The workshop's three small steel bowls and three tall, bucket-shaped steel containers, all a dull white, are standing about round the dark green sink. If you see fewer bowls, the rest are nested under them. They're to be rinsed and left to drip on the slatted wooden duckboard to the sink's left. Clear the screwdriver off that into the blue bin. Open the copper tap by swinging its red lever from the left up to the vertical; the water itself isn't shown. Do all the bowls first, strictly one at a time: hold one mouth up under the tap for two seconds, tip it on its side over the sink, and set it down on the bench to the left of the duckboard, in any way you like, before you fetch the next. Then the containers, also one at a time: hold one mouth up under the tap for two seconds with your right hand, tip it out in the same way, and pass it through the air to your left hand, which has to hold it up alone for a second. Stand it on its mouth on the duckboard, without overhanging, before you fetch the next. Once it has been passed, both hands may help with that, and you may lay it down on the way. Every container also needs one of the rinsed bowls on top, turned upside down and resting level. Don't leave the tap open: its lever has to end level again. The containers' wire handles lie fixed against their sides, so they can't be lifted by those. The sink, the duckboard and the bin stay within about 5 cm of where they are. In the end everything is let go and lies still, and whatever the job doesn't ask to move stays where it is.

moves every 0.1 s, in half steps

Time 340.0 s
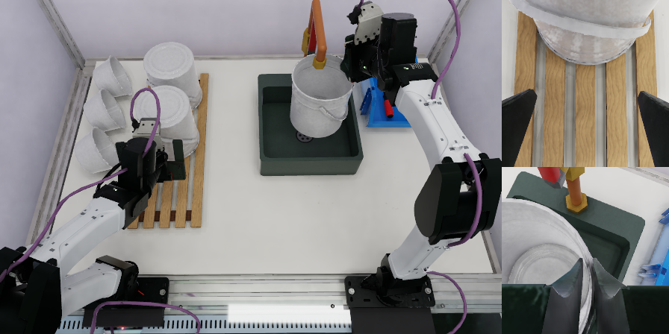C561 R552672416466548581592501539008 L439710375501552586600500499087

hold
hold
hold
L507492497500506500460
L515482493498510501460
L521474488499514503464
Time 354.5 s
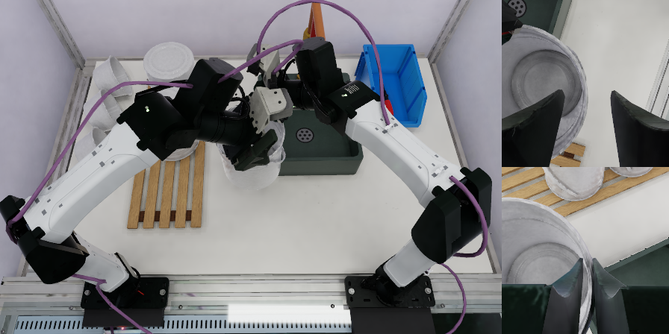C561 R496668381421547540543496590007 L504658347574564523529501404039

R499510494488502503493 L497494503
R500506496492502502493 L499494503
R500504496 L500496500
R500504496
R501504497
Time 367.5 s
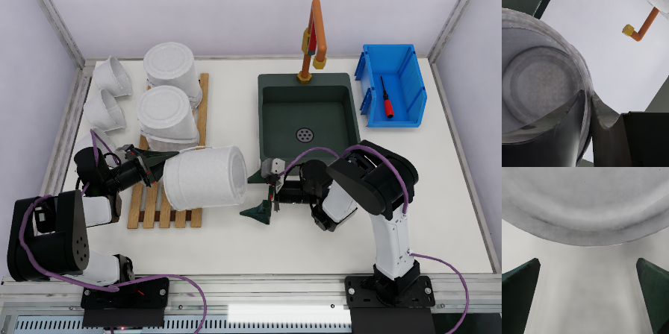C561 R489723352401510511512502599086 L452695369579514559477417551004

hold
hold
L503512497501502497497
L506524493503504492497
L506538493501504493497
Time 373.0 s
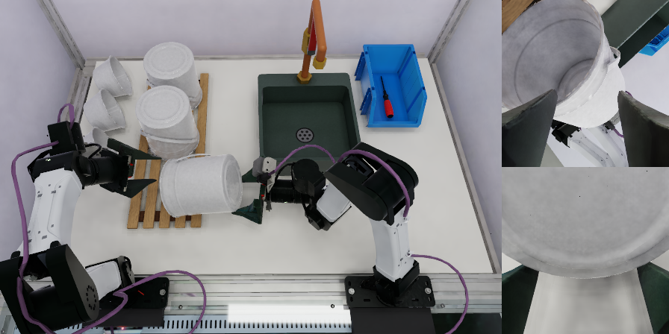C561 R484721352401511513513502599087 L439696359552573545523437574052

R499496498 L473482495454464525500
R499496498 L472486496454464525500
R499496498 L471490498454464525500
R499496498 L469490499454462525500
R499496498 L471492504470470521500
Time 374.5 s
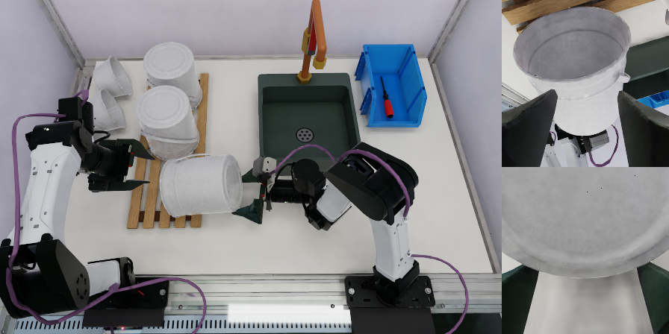C561 R484721352401511512513502599087 L436694356530592524511471595052

hold
hold
hold
hold
hold
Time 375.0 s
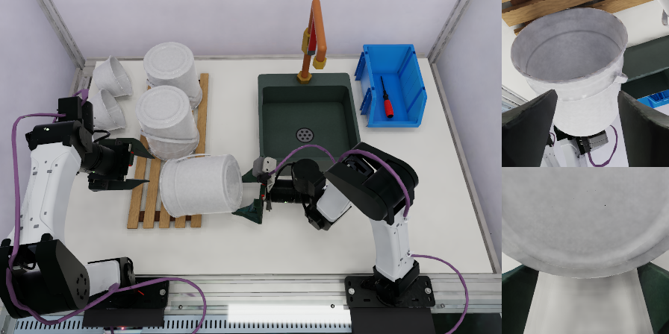C561 R484721352401511512513502599087 L436693357530592525511471595052

R489482501 L499500498499500498535
R481466502 L499502498499500498535
R470452503 L497502499499500498525
R460440505
R450440512 L497504499
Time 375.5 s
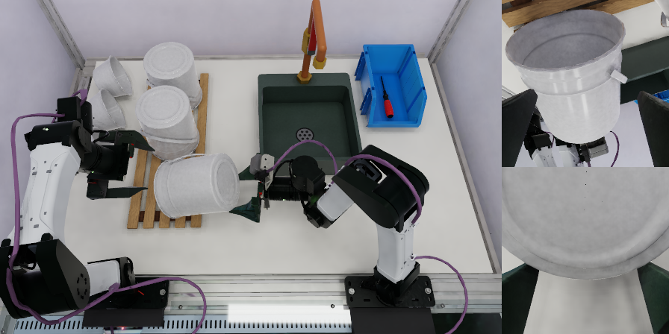C561 R482715351401509510511501599087 L435693357529592525511471595086

R448448515 L499504498
R449460515497506495500 L499504498
R451468514494506492500 L499506498
R449470513492506484500 L499506498
R447474514494506477500 L499506498
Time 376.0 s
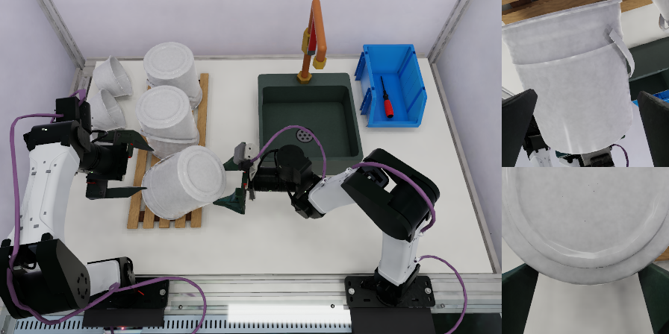C561 R472705353401509510510500600087 L435693357529592526510471595086

R447478514491506462500 L499506498
R448486511493506451500 L499508498
R456498509492508444500 L501508497
R467516509490510441500 L503508497499506498500
R488526503493506451500 L502512495498508496500
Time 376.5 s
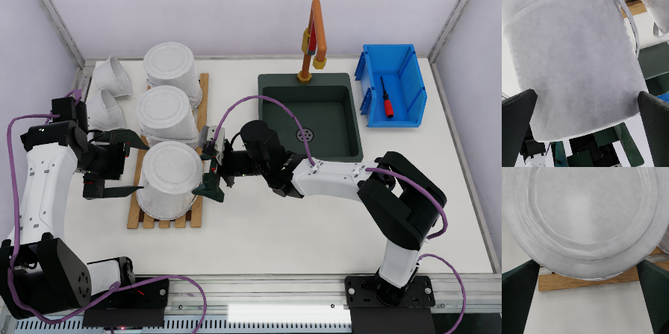C561 R462697356405529511511501599087 L432694358527593527508470595087

R500526496495504460500 L498514496497508495500
R515522493496502473500 L488522499497508495500
R523516492497502479500 L477532502497508495500
R531506495500502485500 L464540503498506496500
R534492497502502490500 L460544505498508496500
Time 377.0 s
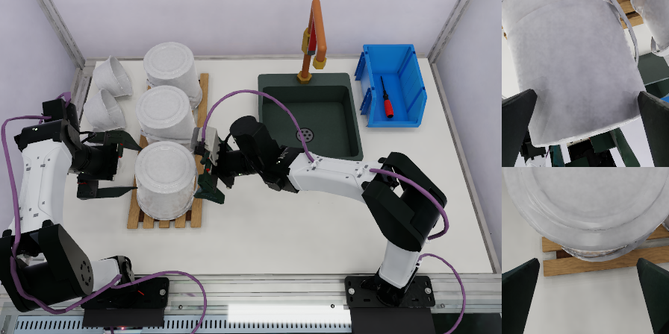C561 R463700354408539509511503599087 L428696359528592526508471595087

R529490500503502492500 L477534502500508496500
R530496499503502492500 L485532500500510496500
R533510500499502489500 L490528498500510496500
R538518500499504487500 L490530498500510496500
R532518498499504487500 L496526495499508494500
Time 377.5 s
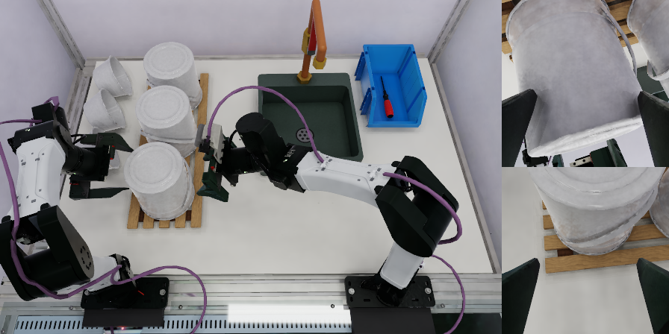C561 R466695353408538510511501599087 L421702361527593526509471595087

R528516498499502489500 L499524494499508494500
R526514499499502489500 L495520494500506496500
R526516499498502490500 L491522495
R529516500498502490500 L490524493
R529514500498502490500 L491524495497504497500
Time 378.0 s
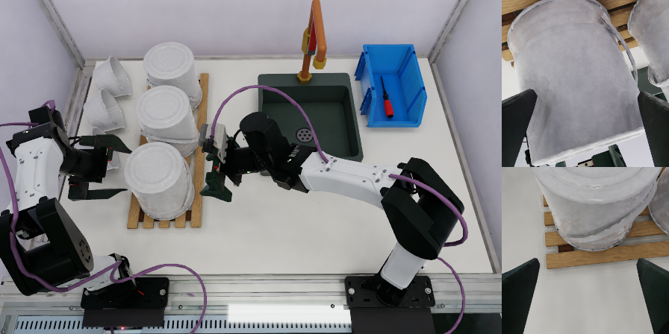C561 R467694353408538510511501599087 L420704362529592526510470595087

R528514498498502490500 L493524494497504497500
R523516498499502489500 L497520493
R522518499499502489500 L498516492
R520520500499502487500 L502512490
R518522501497502488500 L504512489
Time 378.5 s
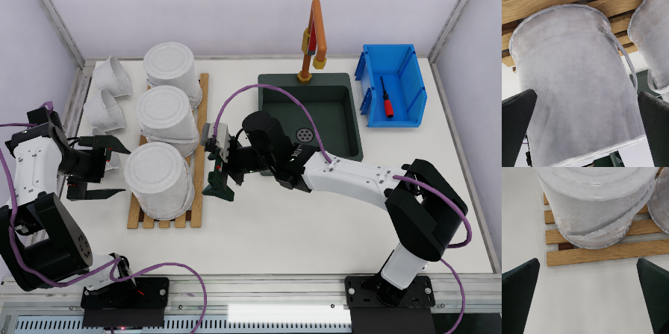C561 R469694353408538509511501599087 L418705362529592526510470595087

R518520501498502490500 L504512489
R514514502498502492500 L504512489
R512510501499502494500 L505510491
R507506501 L504506494
R503504501
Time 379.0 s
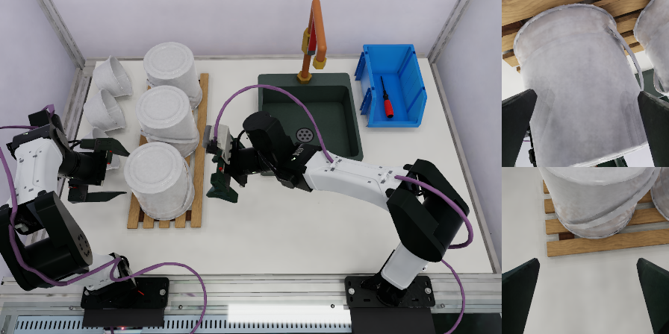C561 R471696353410542509511502599087 L419707361530592525511471595087

hold
R500500504
hold
hold
hold
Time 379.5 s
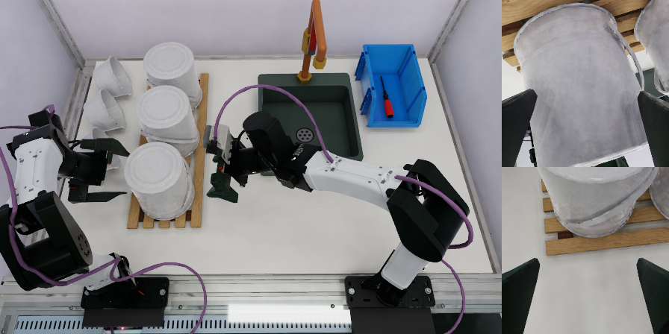C561 R471696353410542510511501599087 L419707361530592525511471595087

hold
R524490513499508507460 L493498503508506503500
R549478526497516512460 L485496505513512505500
R571466535495524518460 L477494508519518509500
R549458530498518519460 L482494508519516507500
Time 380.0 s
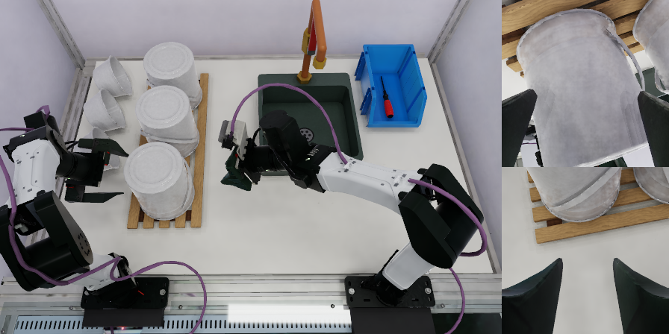C561 R480695357411541518521503598036 L417707361530591528515467593087

R542454529496516524460 L483492510519518509500
R543462526494514525472 L482492513522520510500
R561470527488516526493 L477490513525522511500
R546470523490512522500 L481492511521518508500
R544462524492510526500 L482492513522518510500
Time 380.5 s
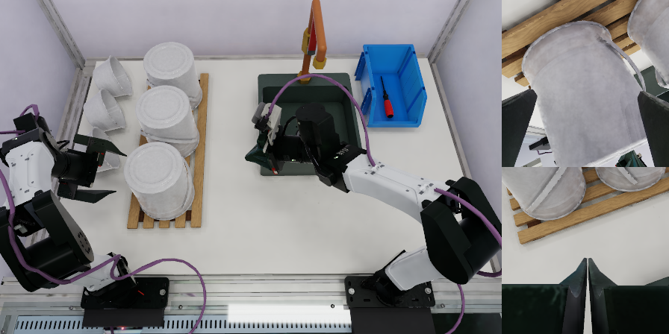C561 R493690364410532530534509594000 L413706362529589534525458587087

R543464522490508527500 L482490513523520511500
R560470525487510528500 L480490514524522513500
R548474522489508523500 L484490512521518512500
R544470519489506525500 L482490513521518512500
R546470518488504527500 L480488514524520513500
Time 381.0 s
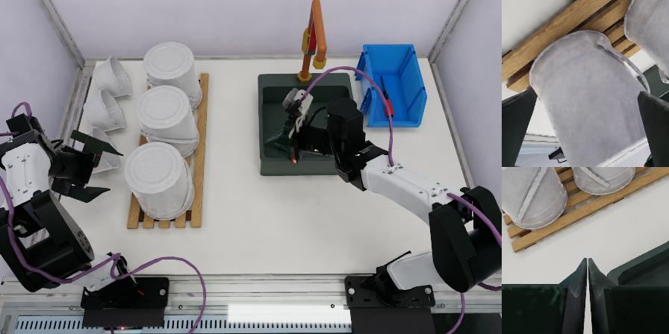C561 R503687370411524538542517589000 L410706363529587539535452581087

R559472523485506529500 L476486515526522514500
R548476522487506524500 L482488513522518514500
R544472519487504524500 L483488515522518514500
R544470519486502526500 L481486516523520516500
R560472525482504528500 L476486515526520519500
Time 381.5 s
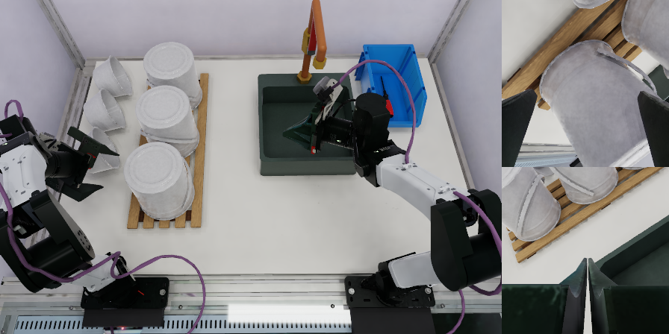C561 R517683377412514545547531583000 L407705365527585546547447570087

R548480522484502523500 L480486514523516516500
R542482520481500522500 L481486516523518516500
R543486522478498523500 L479484516525518517500
R557482533477502526500 L475482518527520521500
R548482533481502522500 L481482516524516518500
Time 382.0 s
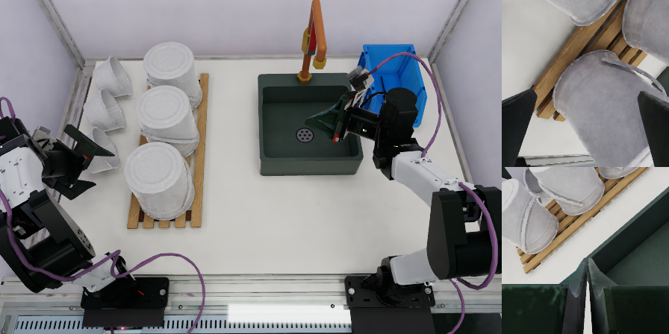C561 R530681383414508551549546574000 L403705366525582551557445560087

R543470535483500521500 L481482516524518518500
R542458538486500522500 L481480516524518520500
R554450550485502525500 L474480516528520522500
R545460541487502519500 L481480516524516518500
R542462542485502520500 L481480516524516520500
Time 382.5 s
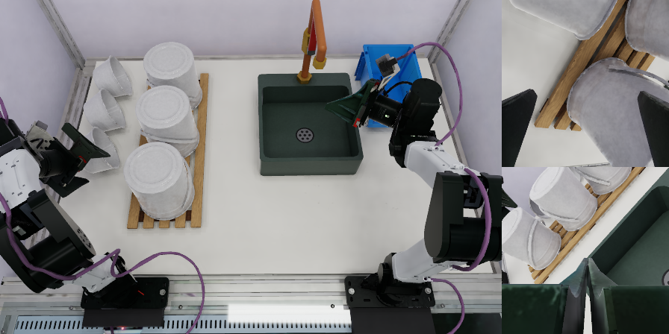C561 R540677390417504556547558567000 L400705367524579556566445551087

R539458546483502521500 L480478518525518521500
R548452557482504524500 L475476518529520524500
R542462549486504517500 L481476516525516521500
R538464553485504520500 L479476516526516523500
R529462559484502523500 L480476518526516523500
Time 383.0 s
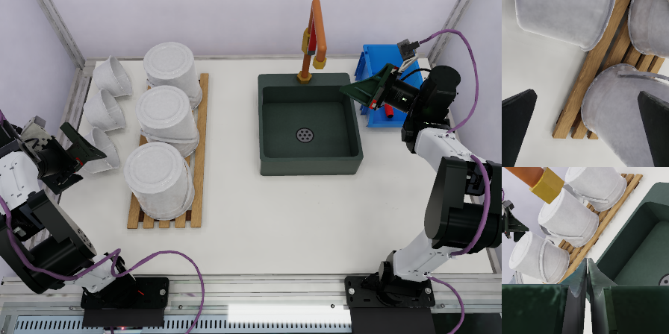C561 R550670398420499560543569558000 L397705368521576561576447539087

R534456574481504526500 L475474518528518527500
R527468558485504520500 L479474516523514522500
R520470563486506522500 L480478518523514522500
R509474573487506524500 L481480520524516524500
R506472590488508526500 L480482523524516524500
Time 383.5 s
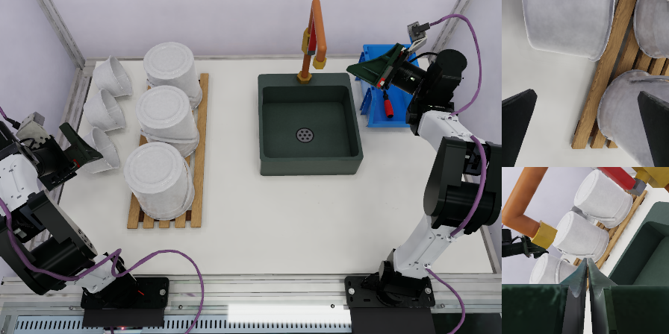C561 R554665410422495563536579550000 L393705369519573566583452528087

R506480574490508520500 L482480519521512521500
R494486562492508517500 L486484522518510516500
R482486552496504515500 L488490521515506513500
R477488555498504514500 L490494522514506511500
R476494553498502514500 L492496521513504509500
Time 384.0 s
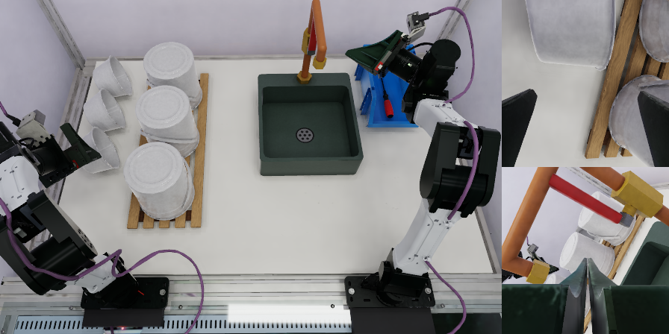C561 R555664419425492566531584545000 L392705371517570569587456523087

R480496547499504512500 L492496521512504508500
R484494541500502509500 L493498519510504507500
R484490536502502508500 L496496520510504507500
R483490534502502508500 L497498517509504505500
R483494534502502508500 L497498517509504505500
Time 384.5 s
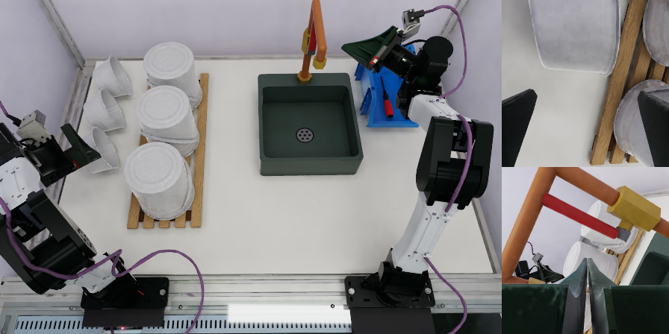C561 R553664424427490568527586542000 L391706372516569570588458522087

R482496533502502508500 L497498517507504506500
R485496529501500506500 L499496516507506506500
R489494523 L499494516506504504500
R489494518 L498494514506504504500
R490494516 L498492514506504504500
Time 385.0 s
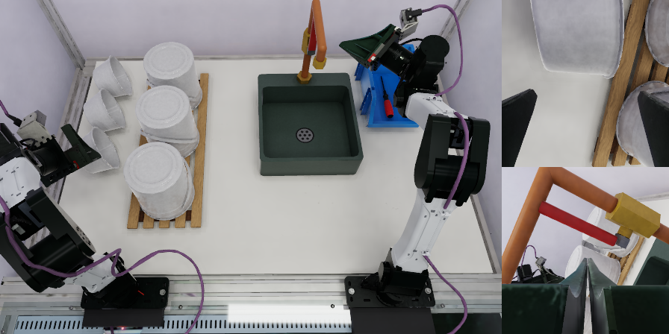C561 R552664426428489568526587542000 L390707373516569570588458521087

R490496516 L500490513506504504500
R490496516 L499490512506502504500
R491498513 L500490509505502502500
R493500508 L502492508
R497498503 L500494504
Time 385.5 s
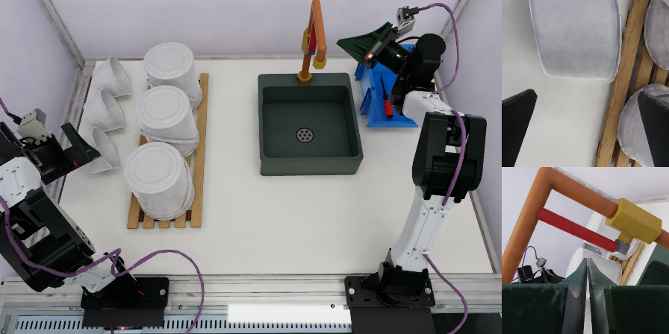C561 R551664428427488568525587542000 L390707374516568572589459519087

L501496502
R502496499
hold
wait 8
R478498515
R456494529500502500500
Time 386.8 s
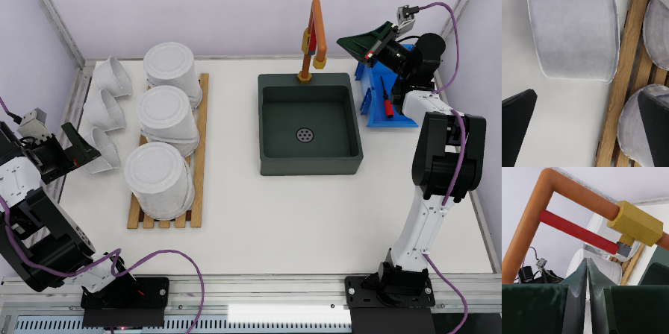C561 R550663428428487568525587543000 L390706374516567572589459519087

R435492541
R424496546
R434508537495504498500
R447514529494506496500
R456516520490508493500
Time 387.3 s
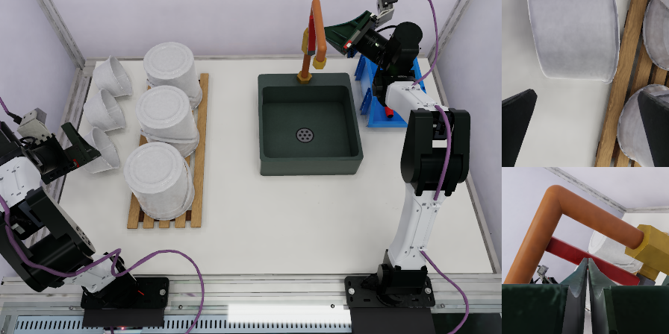C561 R539660433427485567524586544000 L390706374516567572589459519087

R448518515490506492500
R435520508489500490500
R428524500488498488500
R428528498487496486500
R428534492487492486500
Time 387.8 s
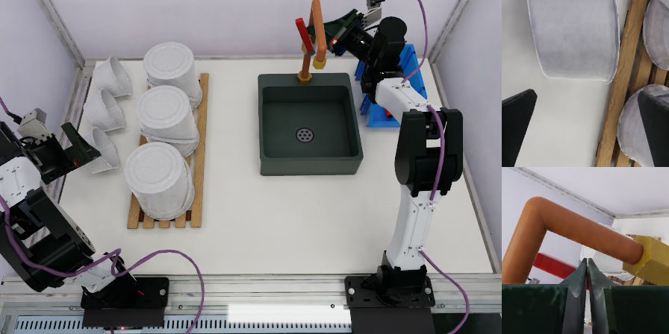C561 R533662437432491573530587539000 L390706374516567572589459519087

R429540489486490484500
R430548486486490484500
R442542485488488488500
R449548484486488489500
R450554483486486489500
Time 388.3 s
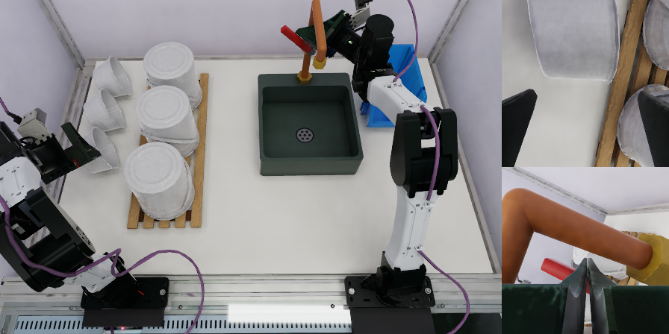C561 R527664438433497574535587535000 L390706374516567572589459519087

R450558483484486490500
R452556482485486491500
R455560483485486491500
R455564483483486492500
R457568483483486492500
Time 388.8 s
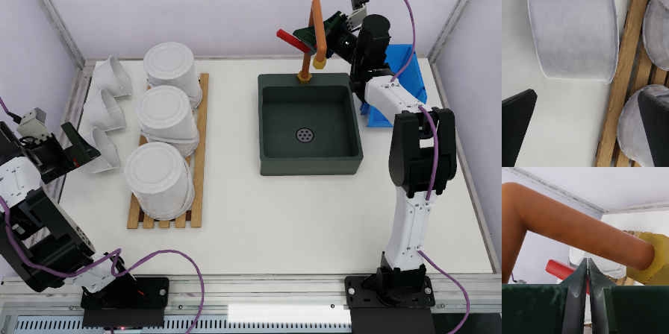C561 R525665438433498574537586535000 L390706374516567572589459519087

R457572483483486492500
R457576483482486491500
R459574482482486491500
R463572482481486493500
R466568483481488493500
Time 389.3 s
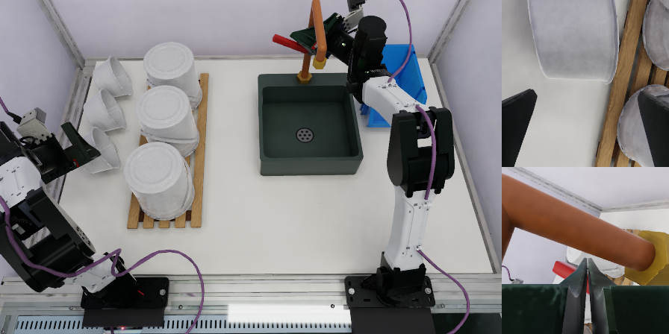C561 R524667438433499574538586535000 L390706374516567572589459519087

R467566482481488493500
R467566482481488493500
R467566482481488493500
R470564483482488495500
R475554485483488497500
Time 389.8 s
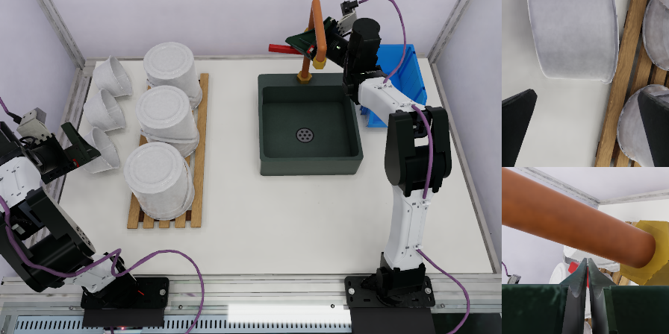C561 R520671437430503571538586533000 L390706374516567572589459519087

R490538487488492497500
R507520497493500499500
R518518505495504498500
R516518506495504498500
R516518506495504498500
R515518504495504498500
R512518503495504498500
R510516502495504498500
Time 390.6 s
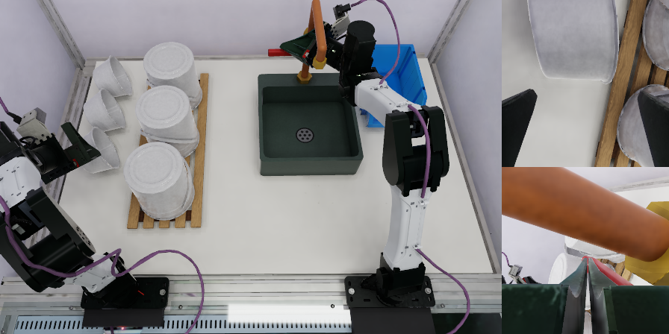C561 R517673435427504568537587534000 L390706374516567572589459519087

R508514503495504498500
R511514504495504498500
R511514504495504498500
R508516503495504498500
R510514502495504498500
R511514504495504498500
R511514504495504498500
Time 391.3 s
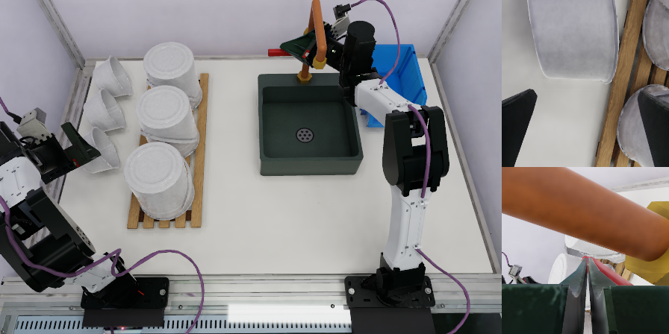C561 R517673435427504568537586534000 L390706374516567572589459519087

R511514504495504498500
R509516505495504498500
R525494488495504498500
R542474472495504498500
R542474472495504498500
R557470465 L498504505
R561456470507506501500 L497508508502500499500
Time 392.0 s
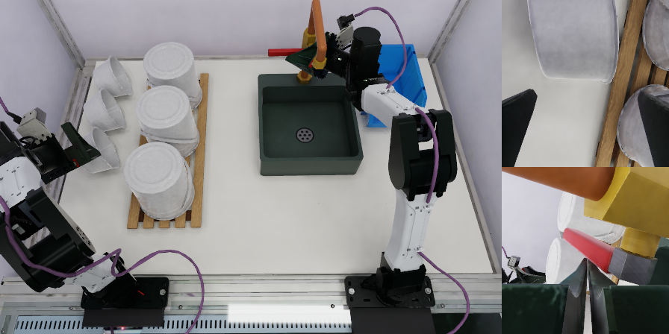C561 R521678430426513566538589526000 L390706374516567572589459519087

R559430471517508503500 L498508510
R538380482533504505500 L496520520503500497500
R517350494545502506500 L496520520
R506348504546500505500 L497520517
R503364505542500505500 L500526520499500494500
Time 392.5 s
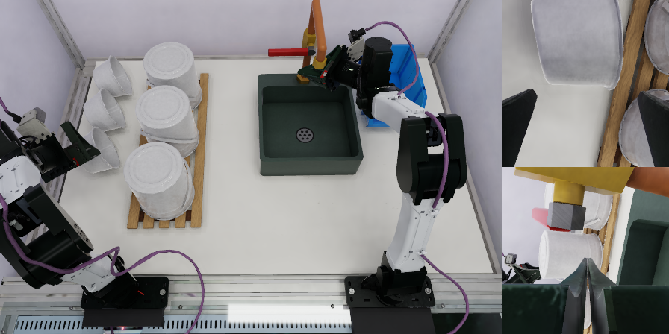C561 R529686425428521566540591515000 L389707375516567573589458519087

R503372507540502506500 L500522520
R504372509540502506500 L500528524
R502376510540502506500 L500528524
R502388510537502505500 L498524525
R501416511530502504500 L497524523
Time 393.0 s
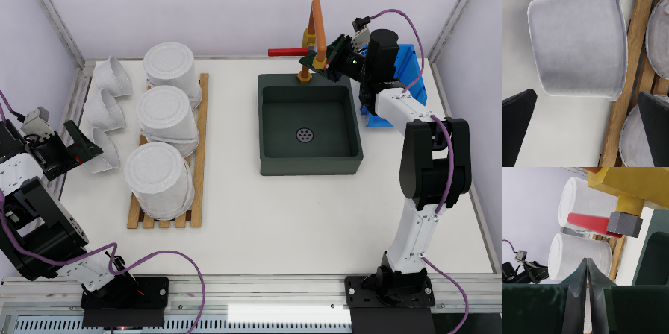C561 R529673425428512568539588526000 L390710378517567572588457519087

R500452509519502502500 L497524521
R501488506508502503500 L497526521
R501506506 L498528521
R503512505 L499524518
R502516504 L497522512
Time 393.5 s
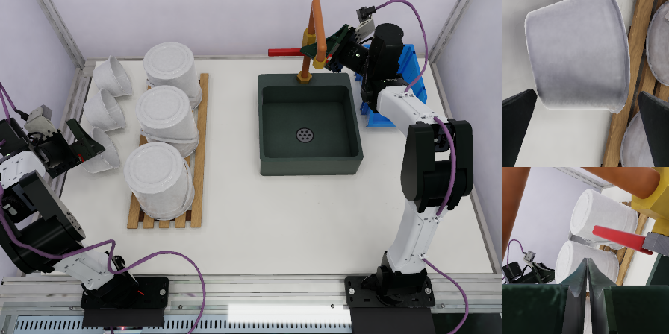C561 R529667426428505569538586533000 L390712381518566573588456518087

R500520504494502501500 L497518508
R502520504493502499500 L495518504
R501520502493500499500 L497520503
R501520502 L497520503
R501520502 L497518503
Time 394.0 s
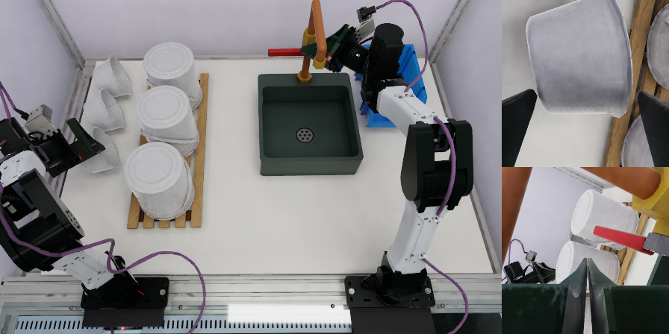C561 R529667426428505569537587533000 L390713382518566573588456518087

R499520503 L498514501
R499518503 L499508498
R500512500 L500506496
R500504500 L502506495
L502506495
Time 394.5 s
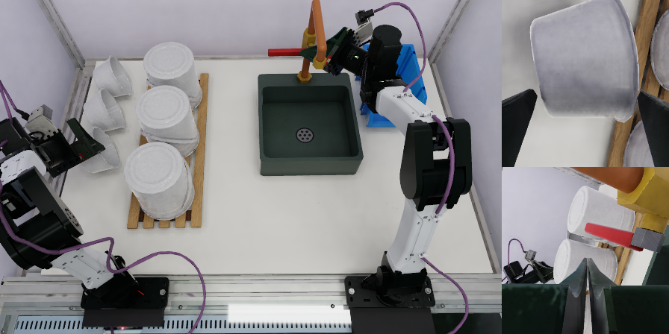C561 R529670426428508569538588530000 L389714382517566573588457519087

R500496500 L504506494
R500494500 L503504497
R500496500 L503502497
R500494500
R500496500
R500496500
R500496500
R500496500
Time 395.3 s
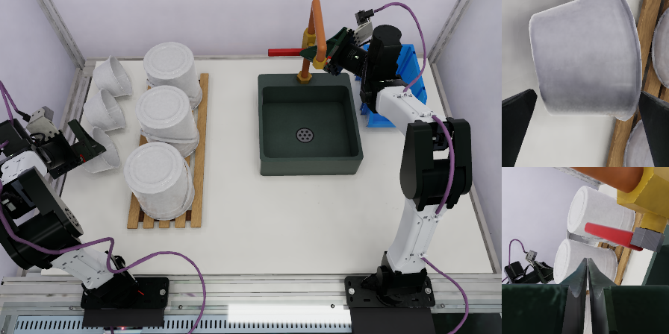C561 R529670426428508569538588530000 L390714382517567573588456519087

R500496500 L500498500502500499460
R500496500 L500498500502500499460
R500496500 L500498500502500499460
R500496500 L500498500502500499460
R500496500 L500498500500500500460
